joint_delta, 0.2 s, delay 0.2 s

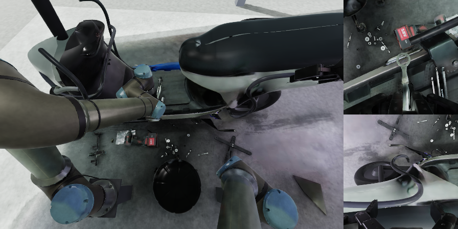R joints 44 -126 110 -95 -71 -40, 375 -415 792, 47 0 -88, 1 100 1, 88. L joints 55 -65 113 -139 -92 -15, 512 137 373, -1 -3 -100, 34 94 -4, 11. Camera 73 2 1131, 45 2 -89, 2 -100 -1

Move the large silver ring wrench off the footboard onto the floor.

L493431515550505527489
